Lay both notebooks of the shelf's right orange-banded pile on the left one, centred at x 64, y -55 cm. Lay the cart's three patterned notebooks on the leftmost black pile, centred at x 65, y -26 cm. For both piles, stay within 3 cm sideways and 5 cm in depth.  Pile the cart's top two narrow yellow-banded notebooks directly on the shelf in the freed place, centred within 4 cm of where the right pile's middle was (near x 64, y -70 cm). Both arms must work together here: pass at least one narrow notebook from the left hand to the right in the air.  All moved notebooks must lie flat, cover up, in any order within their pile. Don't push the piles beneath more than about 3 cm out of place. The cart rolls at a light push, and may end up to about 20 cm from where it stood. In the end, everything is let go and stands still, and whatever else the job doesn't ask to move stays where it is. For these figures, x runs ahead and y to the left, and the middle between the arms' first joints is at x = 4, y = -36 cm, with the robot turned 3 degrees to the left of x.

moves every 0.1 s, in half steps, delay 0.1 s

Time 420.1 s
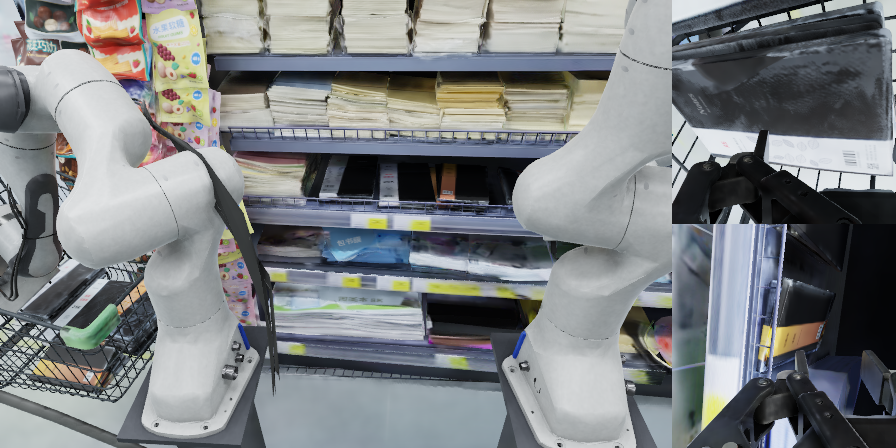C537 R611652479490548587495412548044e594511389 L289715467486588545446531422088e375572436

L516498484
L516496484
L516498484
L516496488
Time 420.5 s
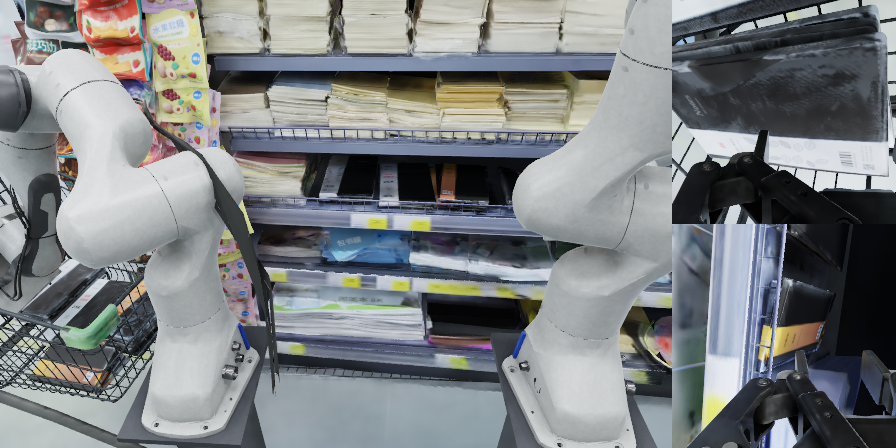C537 R611652479490548587495412548044e594511389 L290716466485588545446530422088e375572437

L511492493
L506490499
L504488500
L502490500
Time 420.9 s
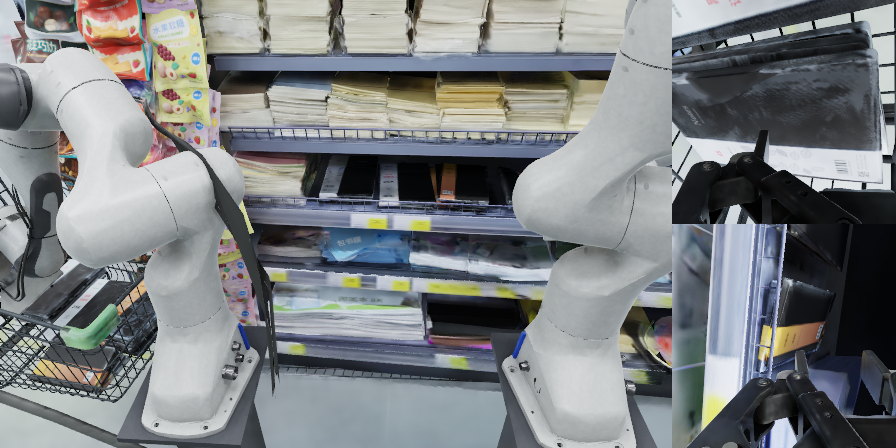C537 R611652479490548587495412548044e594511389 L291716465485589543446529421088e376571437

L500496500
hold
hold
L500504502
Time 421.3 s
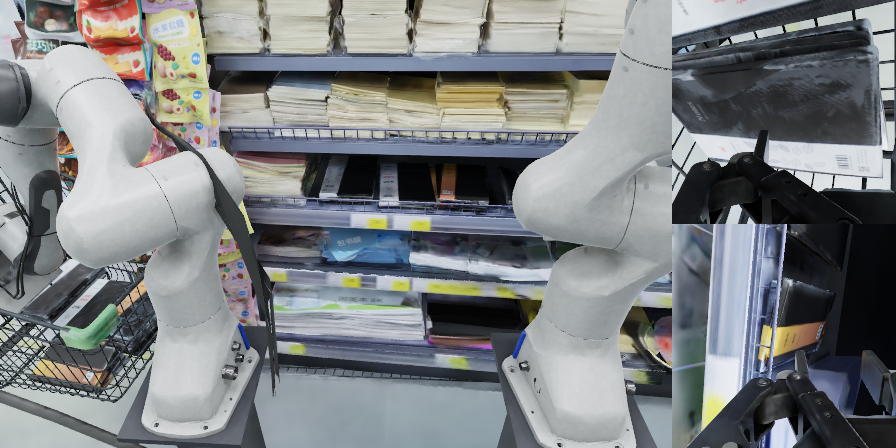C537 R611652479490548587495412548044e594511389 L292715465485589544446529421088e376570437

L500504502
L500504502
L500504502
L500504502
L500504502
L500504502
L500518500502502498500
L502532498
L502544496504502498500
L498550498506502499500
L494544503506502499500
L489536507506502499500
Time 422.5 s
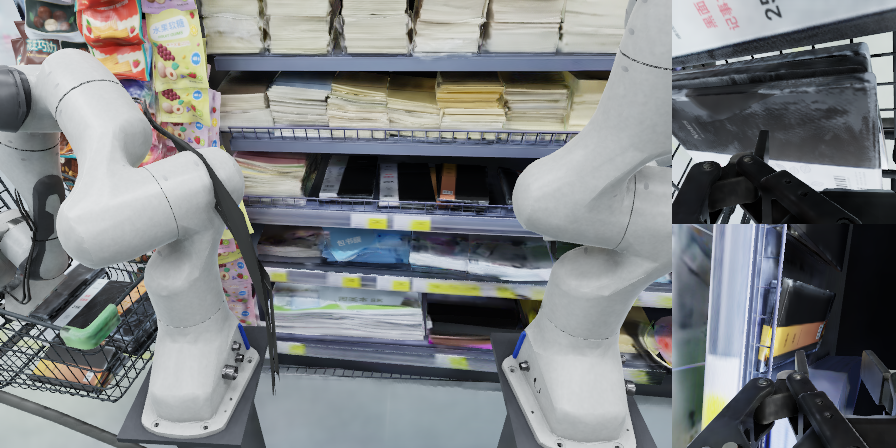C537 R611652479490548587495412548044e594511389 L294719463486589544446530422088e375572437

L486524512
L486516514
L490510519
L491508523
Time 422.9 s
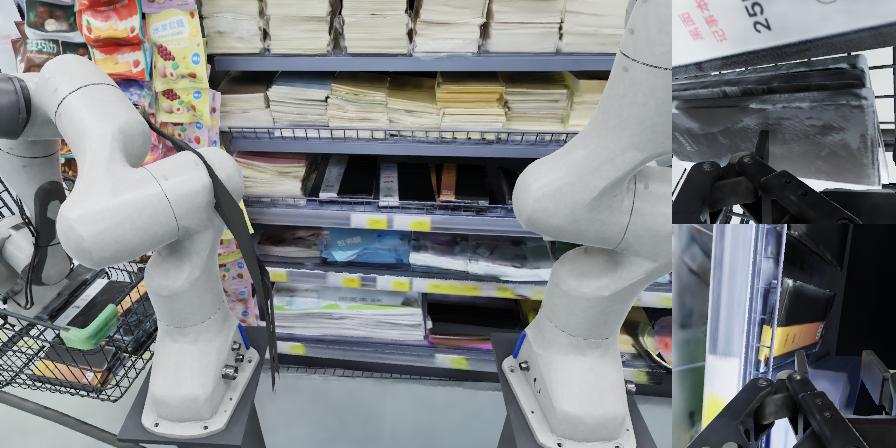C537 R611652479490548587495412548044e594511389 L294723464487589544445531422088e374575437

L493506525
L495506526
L495506526
L497508526
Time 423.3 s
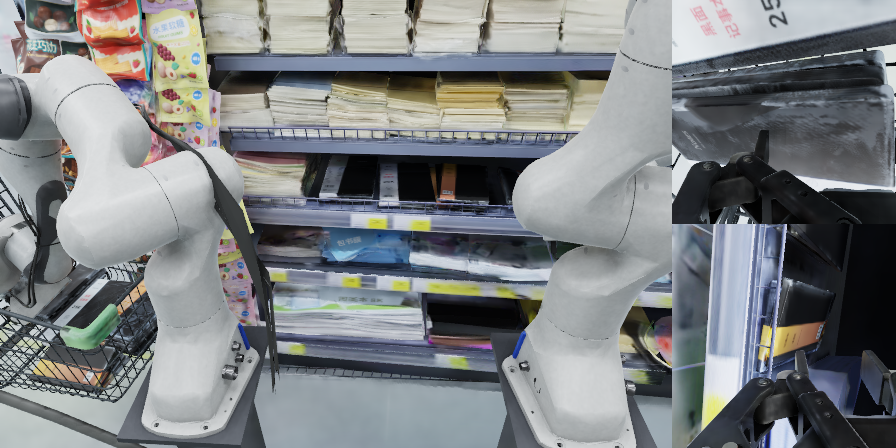C537 R611652479490548587495412548044e594511389 L294722466487588545445532423088e374575437

L497508524
L497508524
L497508524
L497508524
L497508522
L499506522
L499504522
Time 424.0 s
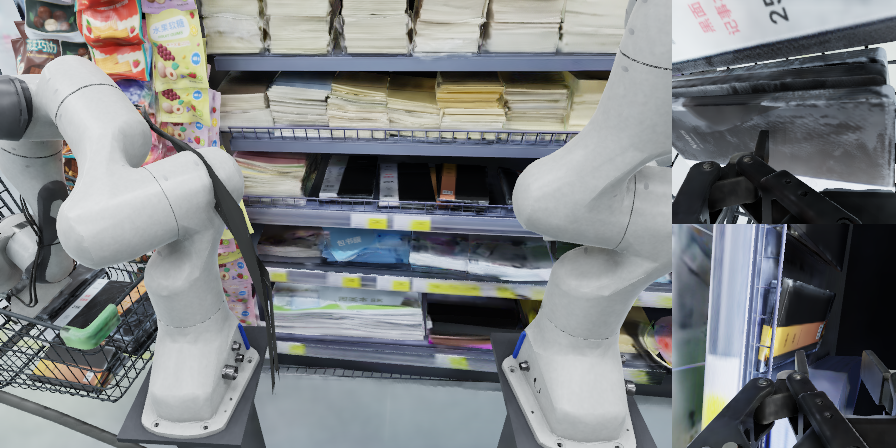C537 R611652479490548587495412548044e594511389 L294723466486588545445531422088e374576437

L499504522
L500504520
L500504520
L500504520
L500504520
L500504520
L500504520
L500504520
L503500523
L507494525
L505490525
L505486525504500500500
L505482525
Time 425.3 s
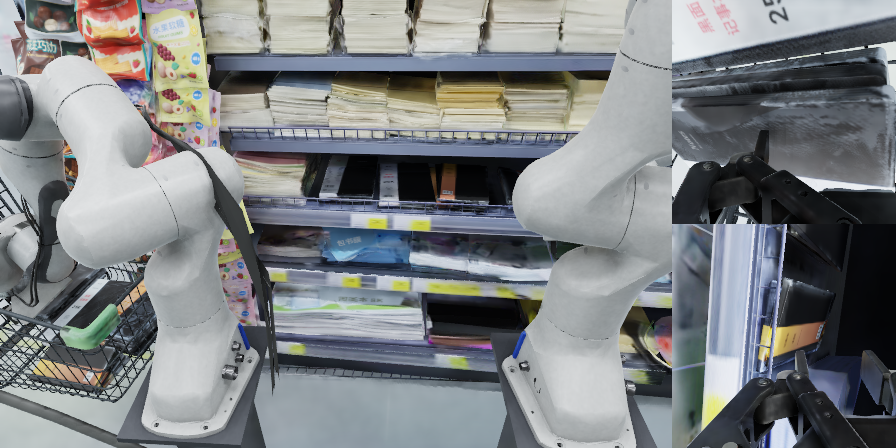C537 R611652479490548587495412548044e594511389 L294723466486588545445530422088e375576437

L505478525
L505476525
L503472523
L503468525
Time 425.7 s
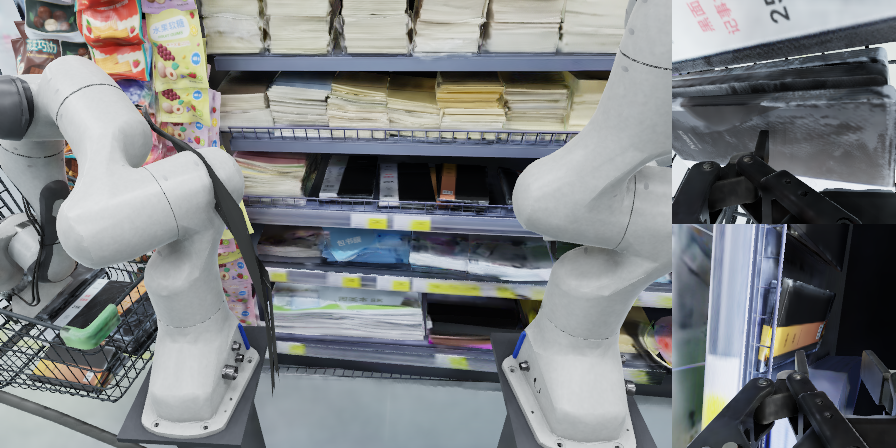C537 R611652479490548587495412548044e594511389 L294723466485588544445530422088e375576438

L503466525
L503462525504500500500
L503460525
L503458525
L503456525
L503456525506500501500
L503456525506500501500
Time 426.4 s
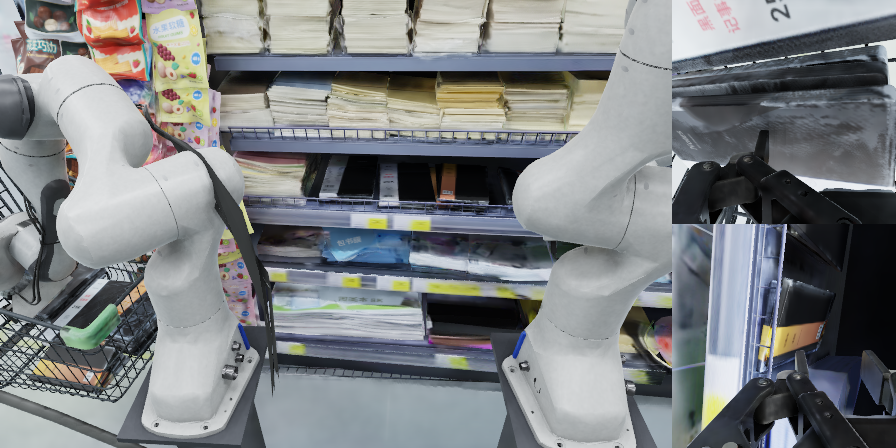C537 R611652479490548587495412548044e594511389 L294723466484589543445529421088e375576438

L505458525506500501500
L505458525506502501500
L505458525506502499500
L505460525506502499500
L505460523506502499500
L505460523506502499500
L505460523506502499500
L505460523506502499500
L505460523506502499500
L505460523506502499500
L505460523506502499500
L500500500500500500500
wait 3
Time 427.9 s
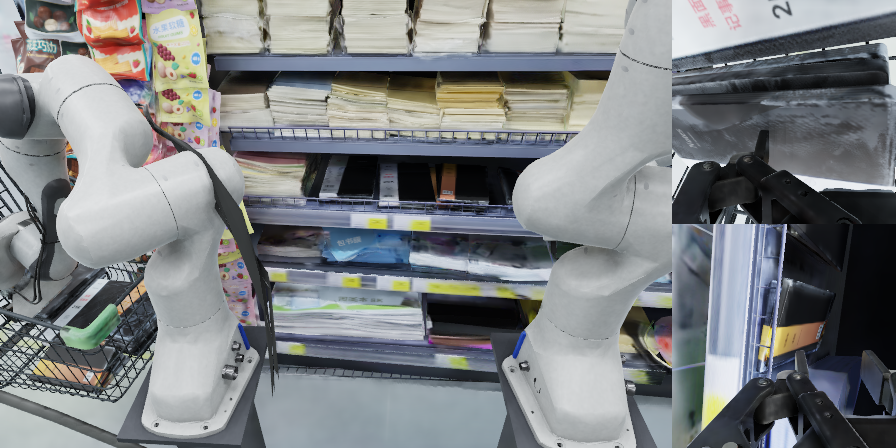C537 R611652479490548587495412548044e594511389 L294722467484589543446528421088e375575438

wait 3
L499480508504498496500
L500464516509496493500
L498454520511490493500
L497446524511486493500
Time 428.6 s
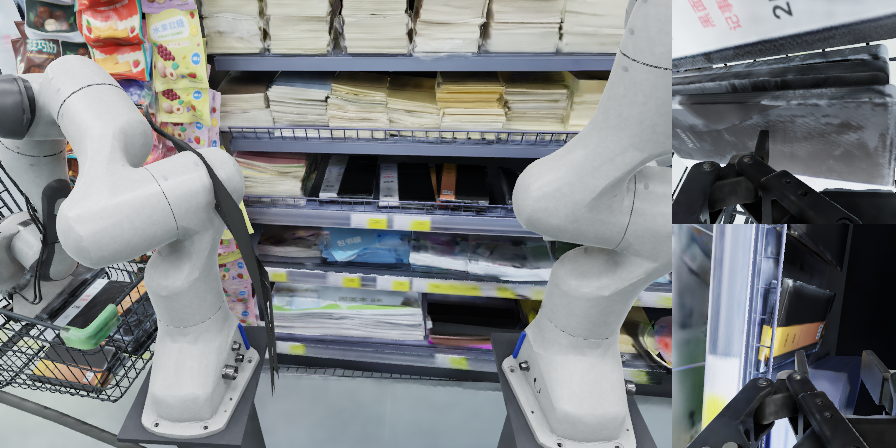C537 R611652479490548587495412548044e594511389 L294723467484589543446529421088e375576438

L495440526513482493500
L497436526513478493500
L497436526515476494500
L501436526515476496500
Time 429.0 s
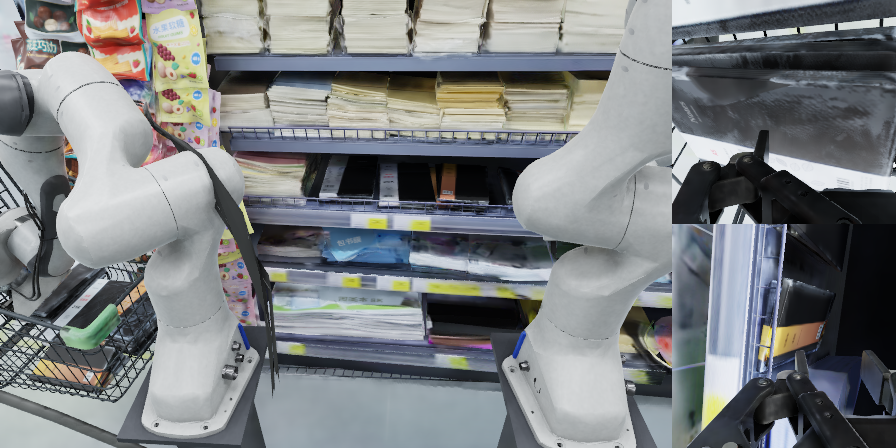C537 R611652479490548587495412548044e594511389 L291719468481588544454532417088e376573438

L503438525517476496500
L507440525519476494500
L511442525519476492500
L513444526520478488500
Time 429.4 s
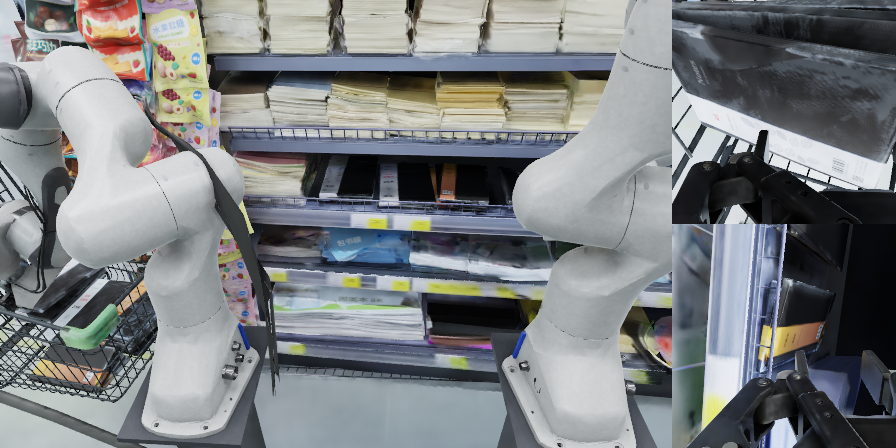C537 R611652479490548587495412548044e594511389 L289713469476585547463536414088e376570437

L517444526518480486500
L517444524518484484500
L510442501514490486500
L506442485512496483500
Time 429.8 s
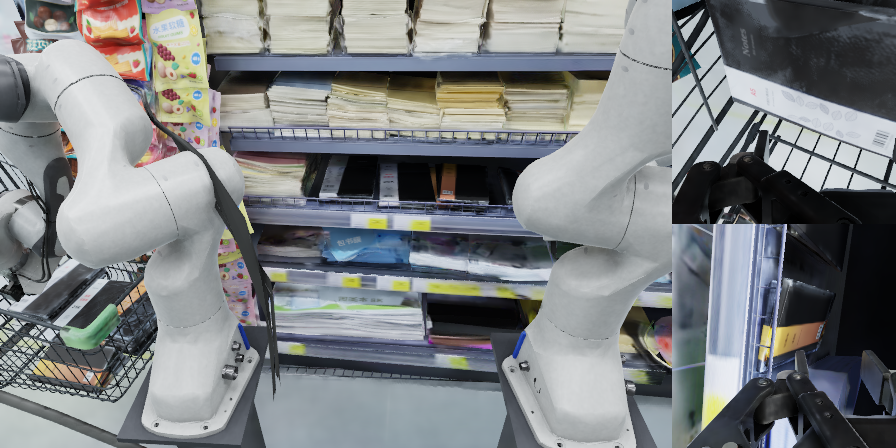C537 R611652479490548587495412548044e594511389 L289708476475582551471544415088e377567437

L507448479508500483500
L507450475506502483500
L511456475504502482500
L513458477502502482500
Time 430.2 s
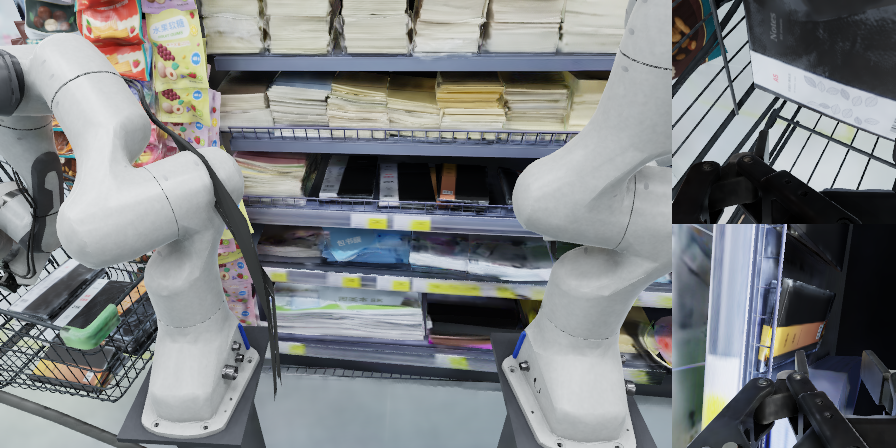C537 R611652479490548587495412548044e594511389 L288702478479581555473549417088e377563435

L515460478502504484493
L515458480500504484493
L516458480500506484493
L516458480500506484500
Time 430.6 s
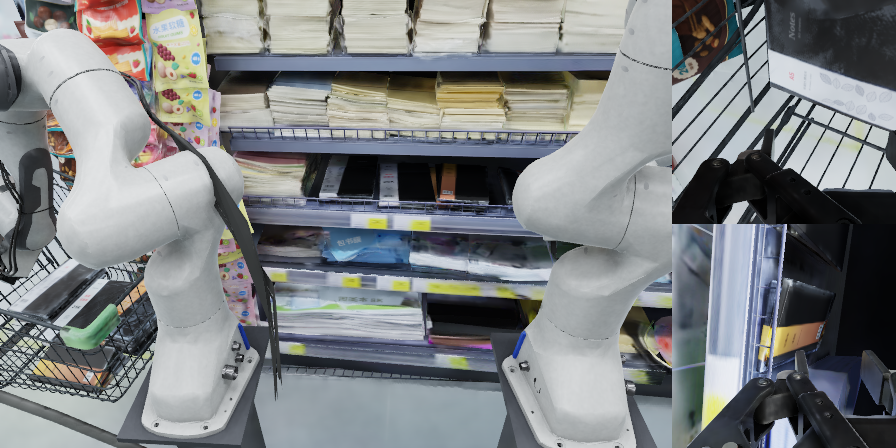C537 R611652479490548587495412548044e594511389 L288697480484581556473551419080e377560433

L516458480500506484493
L516460480498506484500
L516462482498506482493
L516464484498508482500
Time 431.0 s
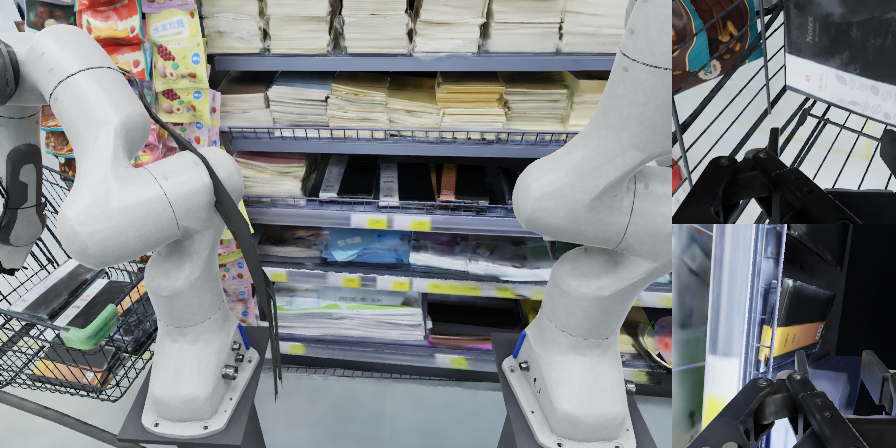C537 R611652479490548587495412548044e594511389 L289691482492581558472554420073e378558432

L514468486498508482493
L512472487496508483495
L509474489496510483492
L507476491496510483495
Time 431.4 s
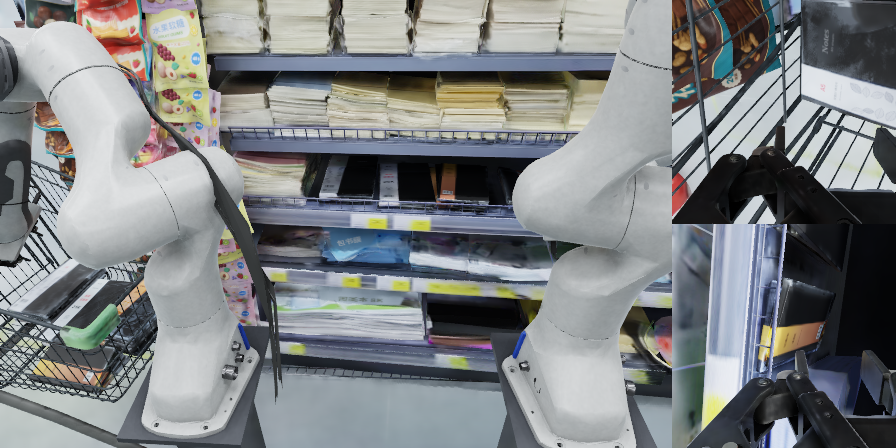C537 R611652479490548587495412548044e594511389 L291687484500581558471556422065e378556431

L507480491496510481489
L505484489494508481492
L504488486492508479495
L500496482492506481500
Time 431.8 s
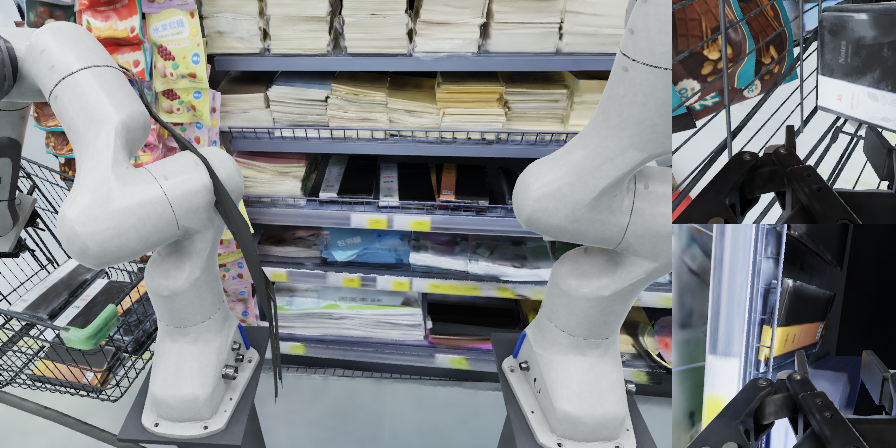C537 R611652479490548587495412548044e594511389 L293684487508581558470558424053e378556431

L497502477492506479495
L495510473491506475495
L494514469489506473494
L490516467487506472500
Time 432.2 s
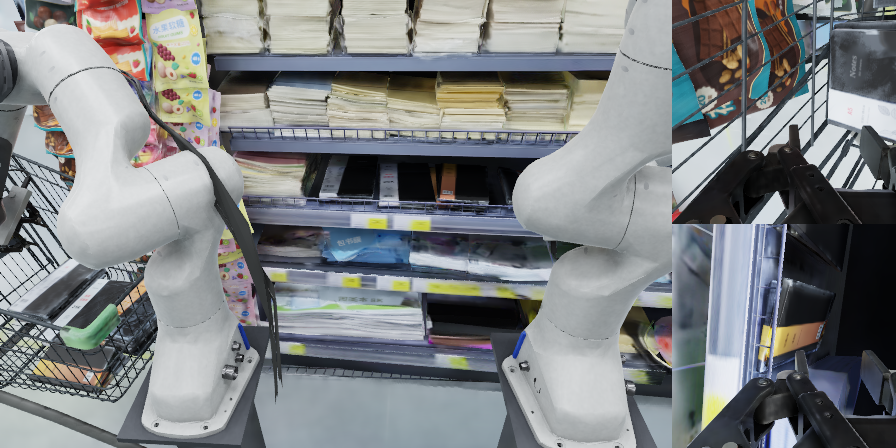C537 R611652479490548587495412548044e594511389 L295682489517580557471559425048e377557431

L488516466488502478500
L486514468492500485500
L488512468493498491500
L490508469493500493500
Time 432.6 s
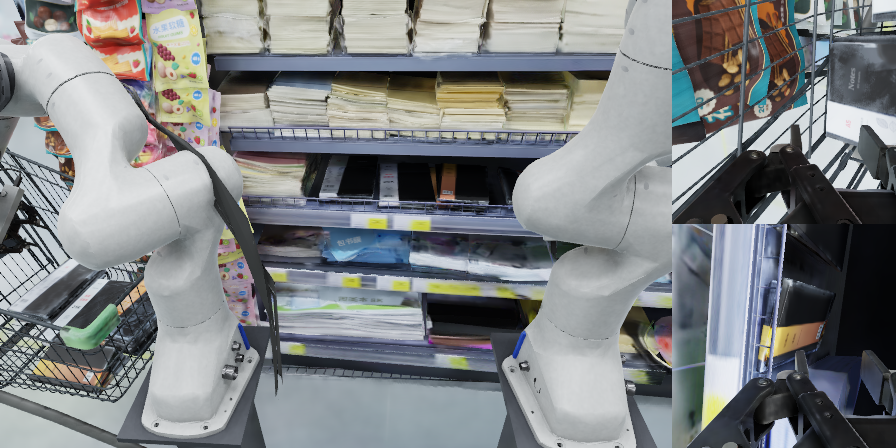C537 R611652479490548587495412548044e594511389 L295683489526580554474560424046e374562431

L490506467493498493500
L490504467493498493500
L489502471495498495500
L492502479
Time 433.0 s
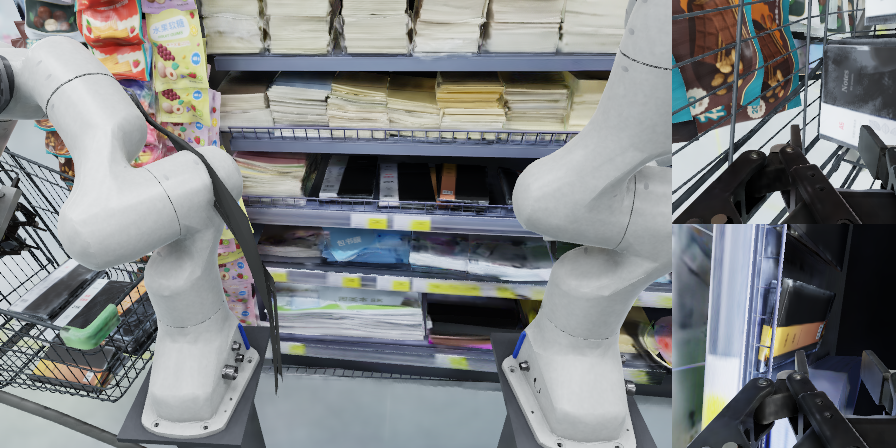C537 R611652479490548587495412548044e594511389 L294684487528580553476559423046e373563430

L497502492
hold
L504502504
L504500504
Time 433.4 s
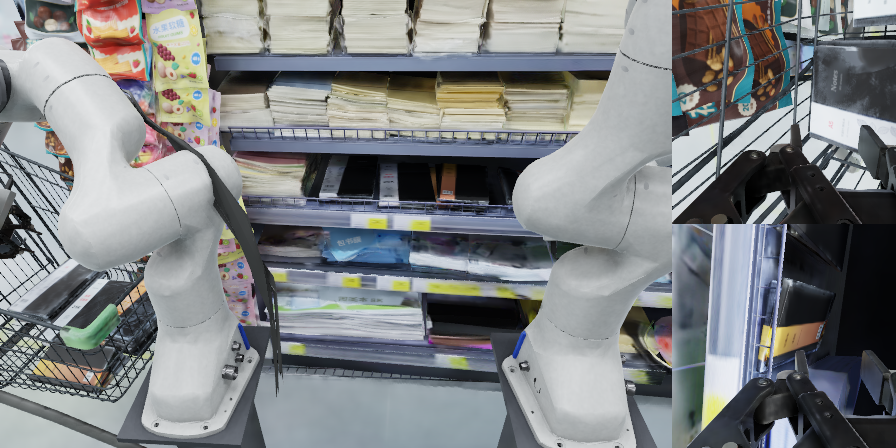C537 R611652479490548587495412548044e594511389 L293684485528581552477558422046e372564429

L504500504
L504500504
hold
hold
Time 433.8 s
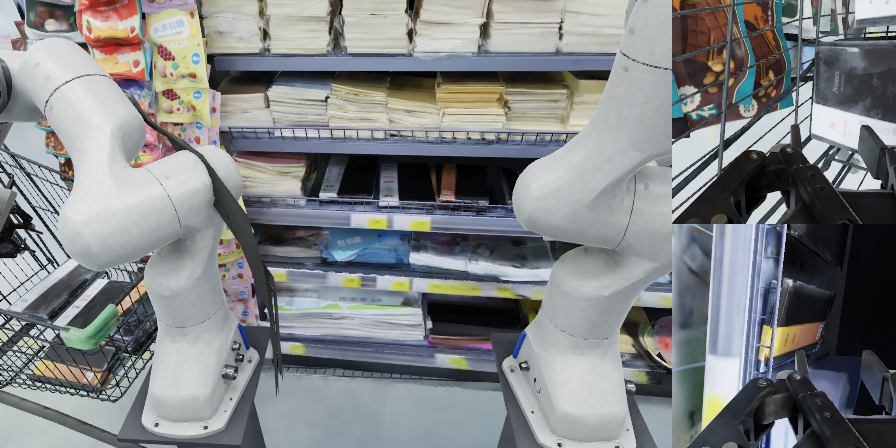C537 R611652479490548587495412548044e594511389 L294684485528581552477558422046e372564429

hold
hold
hold
L492524479499492512512
L486548462495486522512
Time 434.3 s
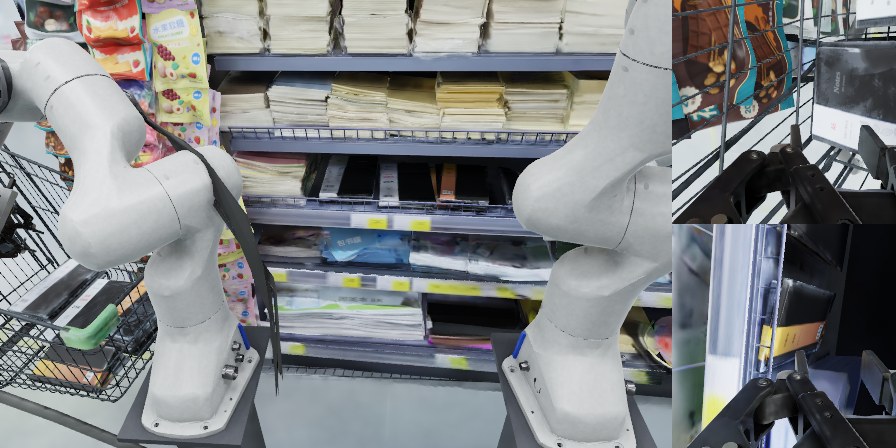C537 R611652479490548587495412548044e594511389 L294684485529581552476558422046e372564430

L489558456495484526509
L496568451496484532513
L496570447496482536512
L498562451496484534512
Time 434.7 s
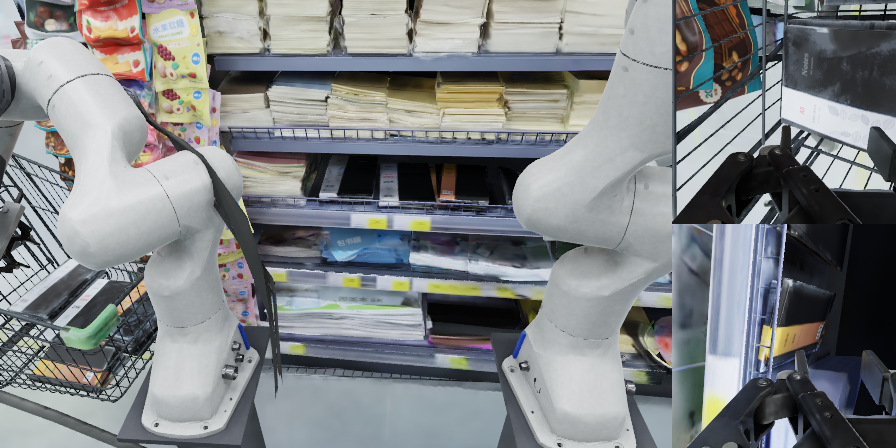C537 R611652479490548587495412548044e594511389 L290693479514585551477553418061e373564431

L498564445494484534518
L497566443494484536512
L496560447494486534510
L500564452494486530506
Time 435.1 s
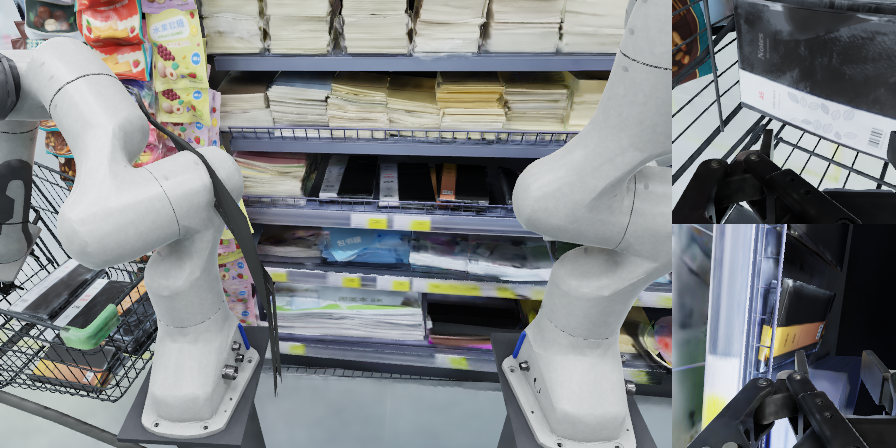C537 R611652479490548587495412548044e594511389 L288703473495587549477547415082e375565433

L499568456497488526505
L502566466500490520500
L503566472502494514500
L502558480503496510500
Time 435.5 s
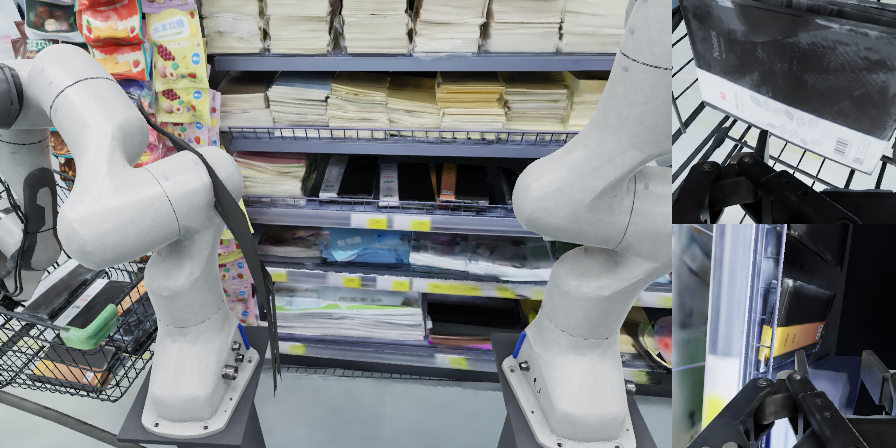C537 R611652479490548587495412548044e594511389 L288711468483586547479544413088e374569434

L495548487503498510500
L491538491503500510500
L491530495501500508500
L492522497499500506500
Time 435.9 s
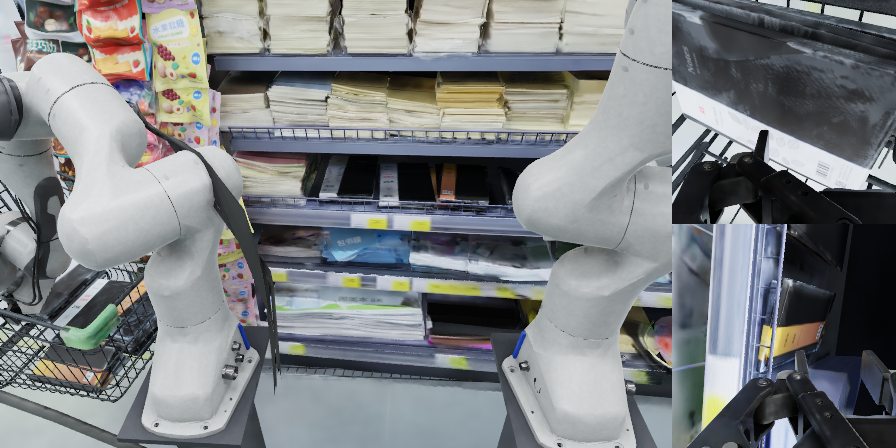C537 R611652479490548587495412548044e594511389 L289719466480585549479545413088e372573434

L492514499
L493508505
L497506510
L497506506
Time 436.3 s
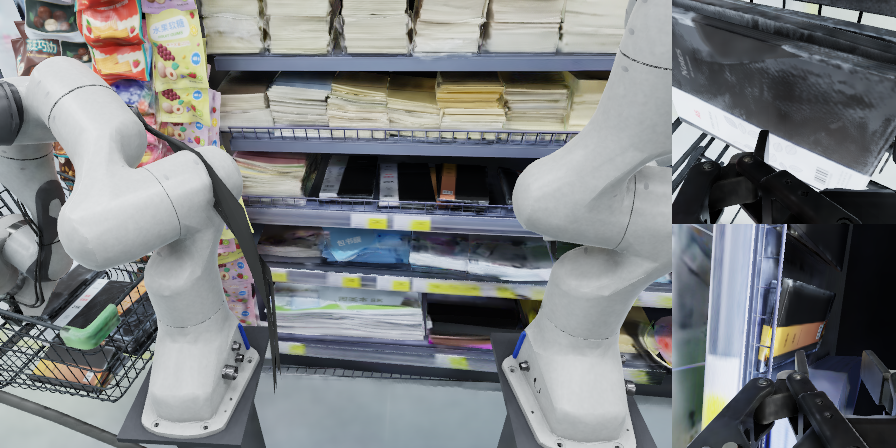C537 R611652479490548587495412548044e594511389 L289721466480585549478545413088e372575434

L501506508
L501506508
L503506512
L506506519
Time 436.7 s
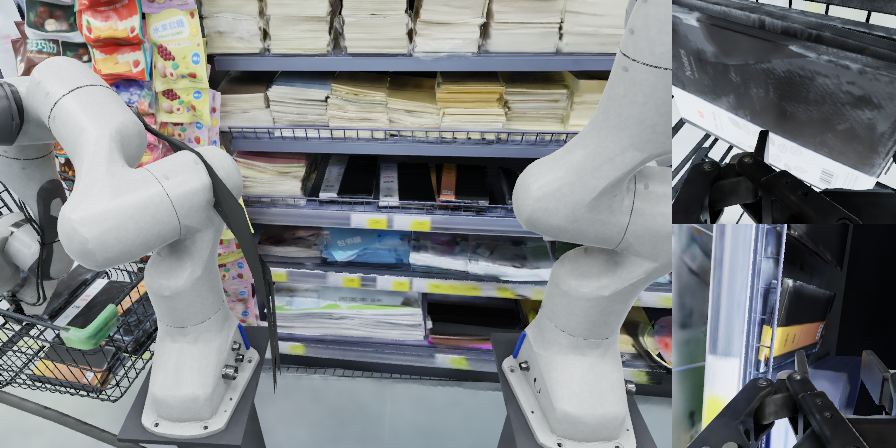C537 R611652479490548587495412548044e594511389 L289721468479585549478545413088e372575434

L506506519
L506506517
L506504517
L506504517
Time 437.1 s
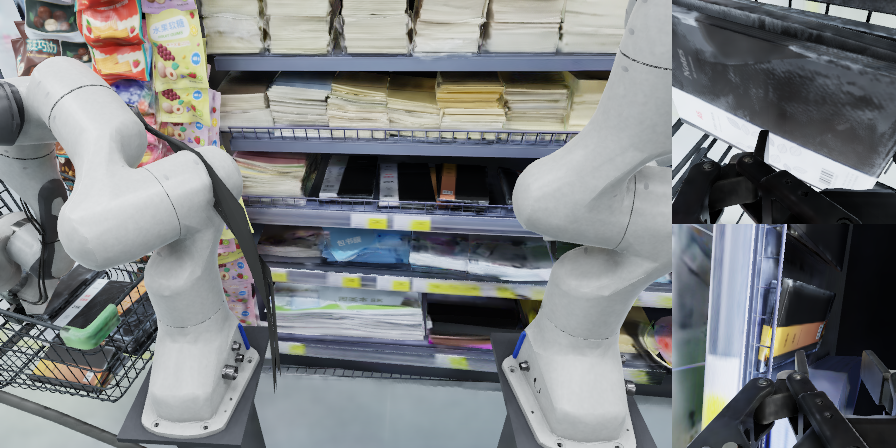C537 R611652479490548587495412548044e594511389 L289721468479585548479544413088e372575434

L506504517
L506504517
L506504517
L506504517
L506504517
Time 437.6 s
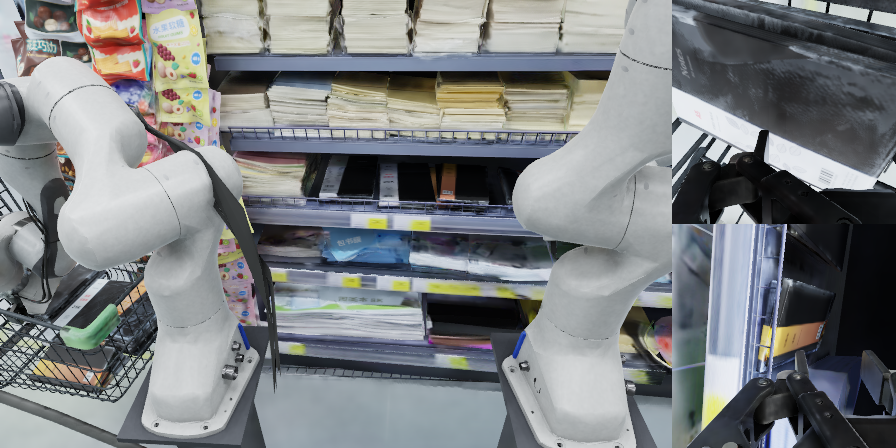C537 R611652479490548587495412548044e594511389 L289721468477585547479543412088e372575435

L506502517
L506502515
L508502515
L508500515
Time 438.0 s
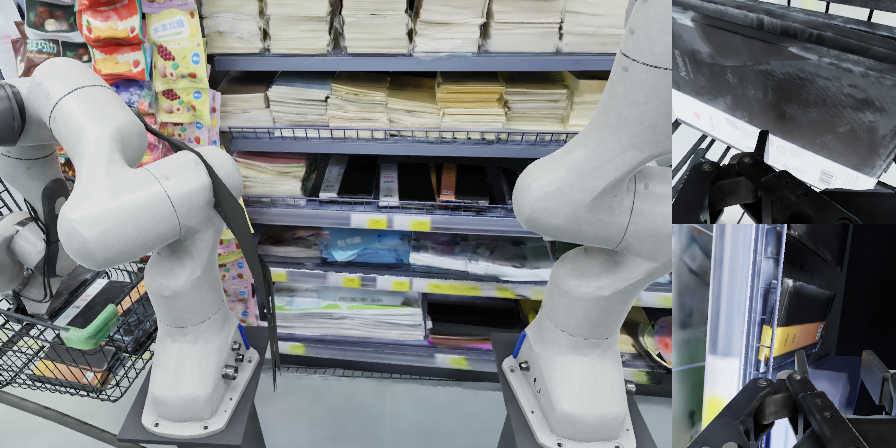C537 R611652479490548587495412548044e594511389 L289721468477585547478542412088e372576435

L508500515
L508500515
L508500515
L508500515
L508500515
L508500515
L506476515504502500500
L504452517506502503500
L504444517506502503493
L504434517506502503493
L504428519506502503492
L505424523508502503500
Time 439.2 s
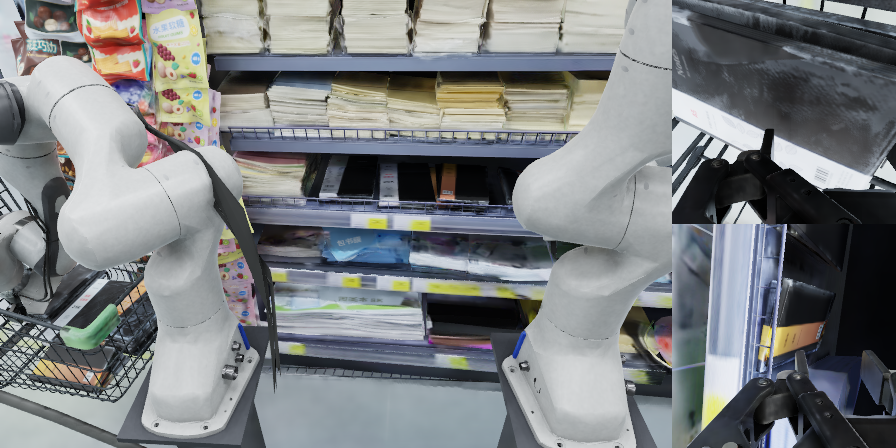C537 R611652479490548587495412548044e594511389 L288720467476585546478541412081e372575435

L510428521508502503500
L512434522508502501500
L516446516508502499500
L519456512506502499500
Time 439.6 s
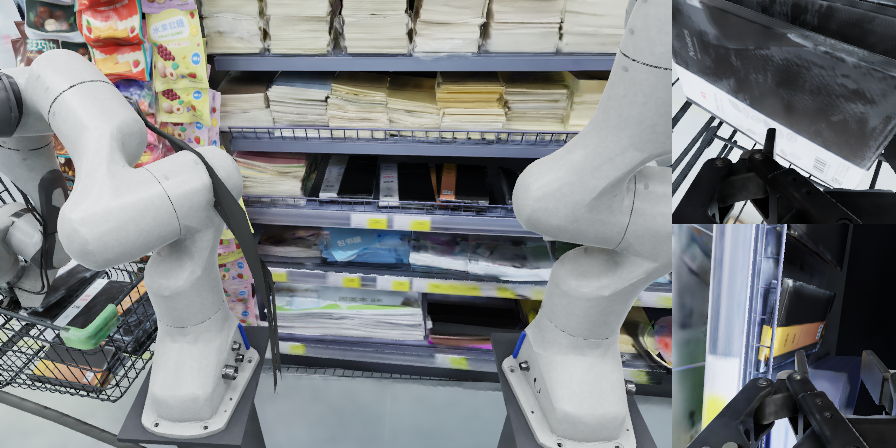C537 R611652479490548587495412548044e594511389 L287715468474584547477541412078e373571434

L521464511506502497500
L521468511506502497500
L521468511506502497500
L521468511506502497500
L521468511506502497500
L521468511506502497500
L521468511506502497500
L521468511506502497500
L521468511506502497500
L521468511506502497500
L521468511506502497500
L521468511506502497500
L521468511506502497500
L521468511506502497500
L521468511506502497500
L516460516506502497500
L514452522506502499500
L513442524508502497495
L513430528511502495495
L512420532513502493495
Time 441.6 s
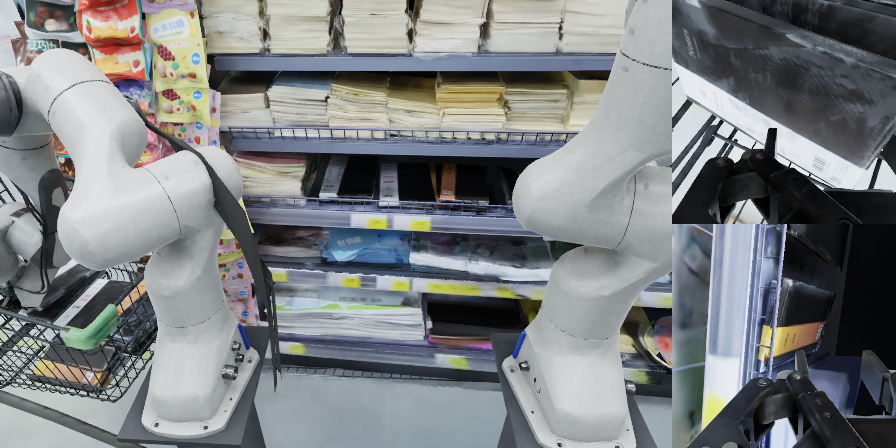C537 R611652479490548587495412548044e594511389 L287715467473584546477541412075e373571434

L513410540515504494500
L513398542517504490500
L513388546522506488500
L500500500500500500500
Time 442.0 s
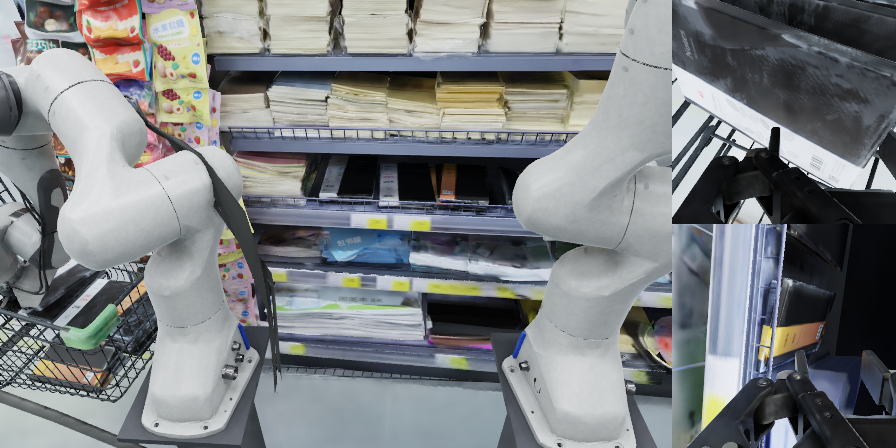C537 R611652479490548587495412548044e594511389 L287715467474585546477541412072e373571434

L500500500
L500506498
L496496502
L496494502
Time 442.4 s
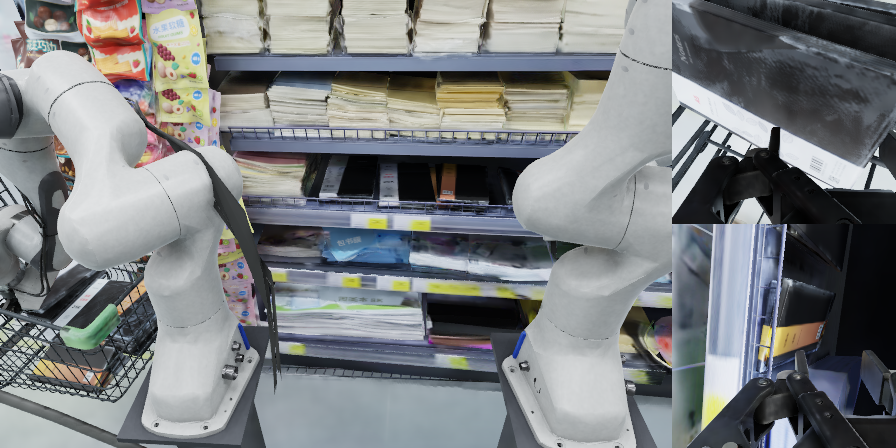C537 R611652479490548587495412548044e594511389 L287716467474585546477540412072e373572434

L496494502
L501492506
L507490513
L510486515504500500500
L516482520
L526454519508500497494
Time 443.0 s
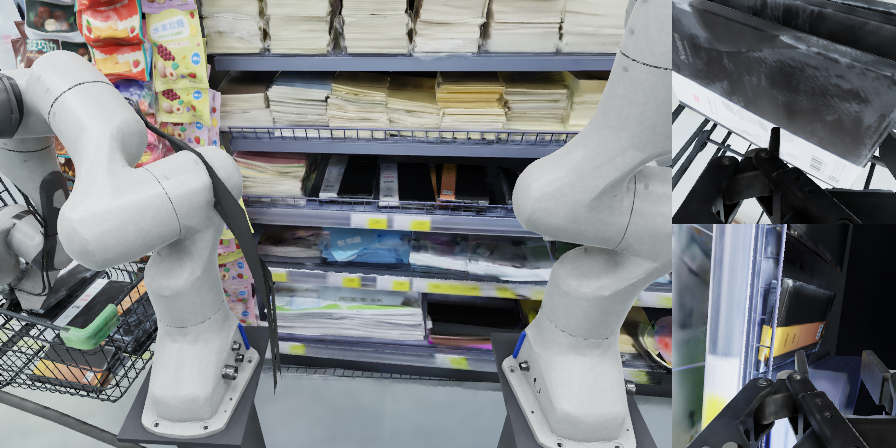C537 R611652479490548587495412548044e594511389 L287716467473585545477540411072e373572434

L534426518511502495494
L536408522515502494492
L539398527519502492500
L539396531521502490494
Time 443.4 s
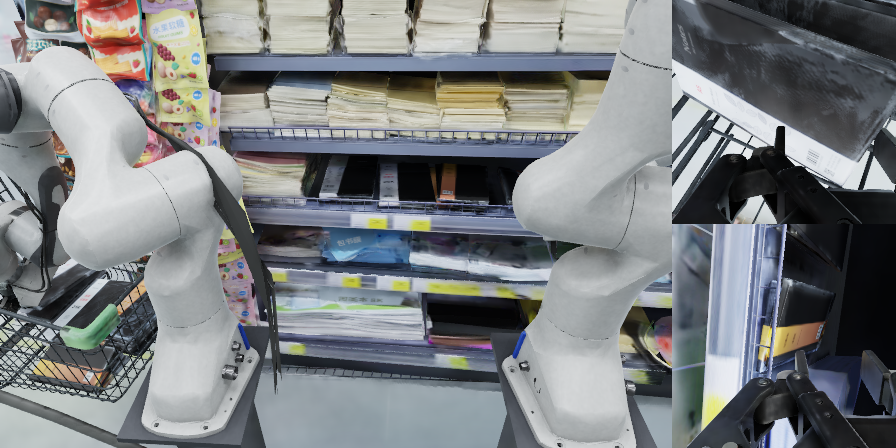C537 R611652479490548587495412548044e594511389 L286713466472585545478540411066e373570434

L538396537523504489500
L530404522520502488495
L523418493514500488500
L518432480510498485495
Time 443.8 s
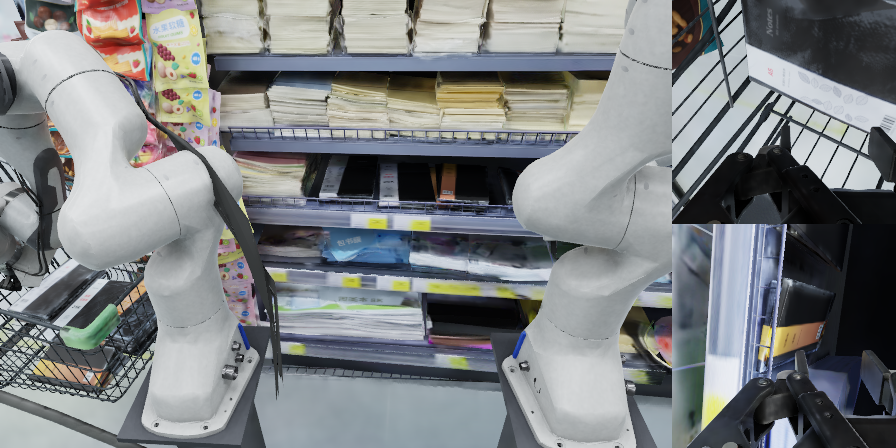C537 R611652479490548587495412548044e594511389 L289701476474580555477550416059e376561432

L517438478510498485500
L514442484506500483500
L512446487504502480500
L511452493501506476500
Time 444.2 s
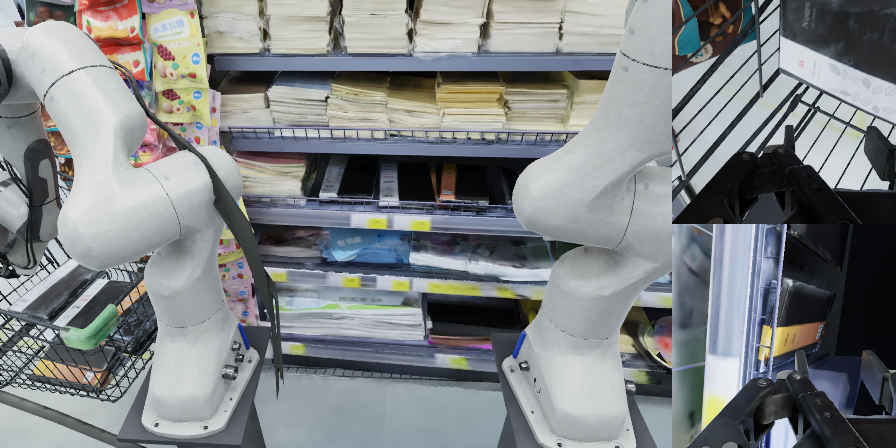C537 R611652479490548587495412548044e594511389 L289692480479577560478556420054e377555430

L509456495499508474500
L505464495497512473494
L499472490495512473494
L498480484493510477500
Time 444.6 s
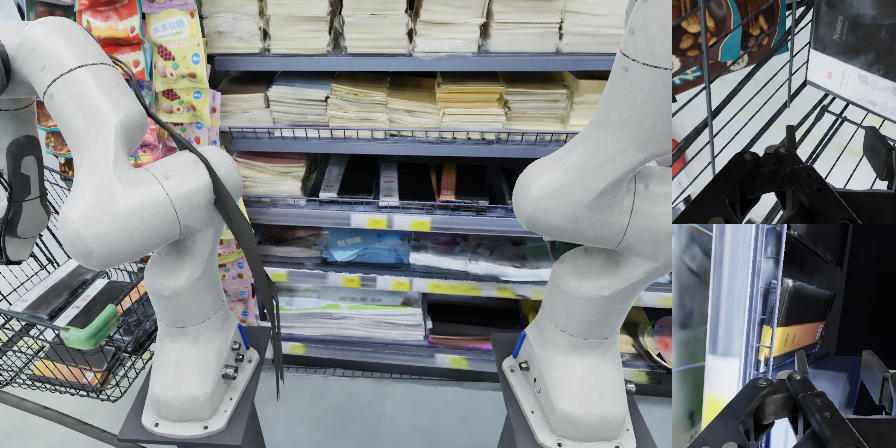C537 R611652479490548587495412548044e594511389 L291686485491578562478559422050e378553429

L496490479491512475500
L496498479489514475500
L495504477489514475500
L493510475487516472500
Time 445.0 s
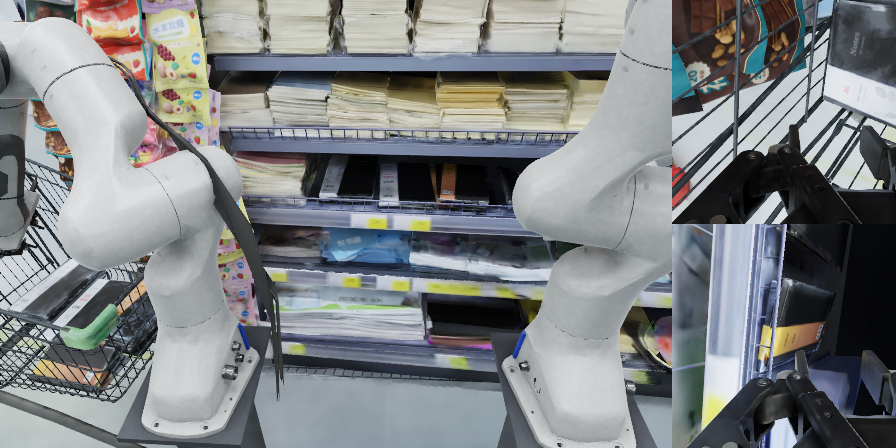C537 R611652479490548587495412548044e594511389 L293683489504579561477560424048e377554429

L493512471487518470500
L492514467485518470500
L489514460485518472500
L485516458486510480500
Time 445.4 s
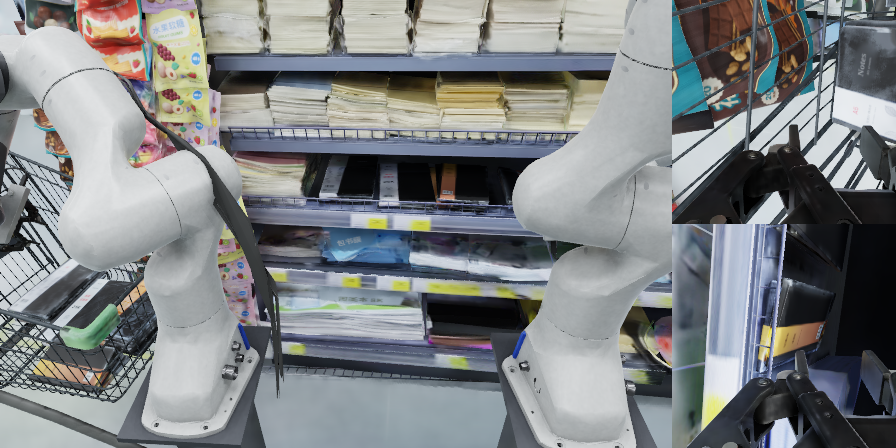C537 R611652479490548587495412548044e594511389 L295682491520579558476561425048e374559429

L483516458488504486500
L485514458489500491500
L489510458489500493500
L491508457489498493500
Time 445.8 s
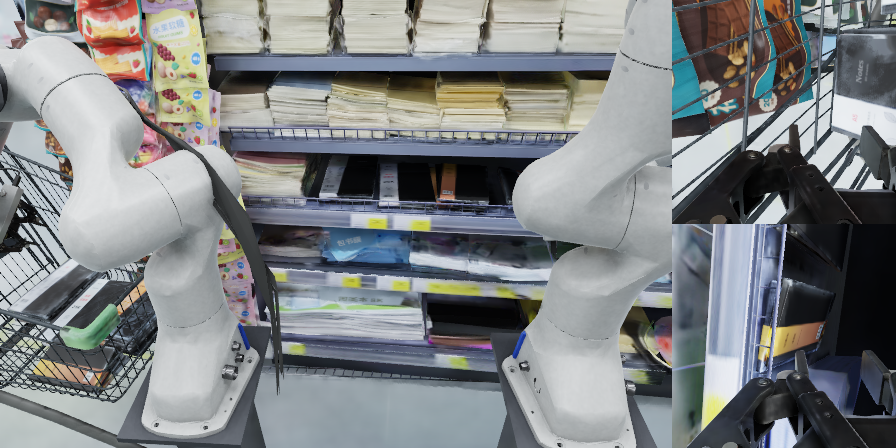C537 R611652479490548587495412548044e594511389 L294683491526579556475562425048e372563428

L489506454489498493500
L491504461491498495500
L493502473494498497500
L497500488
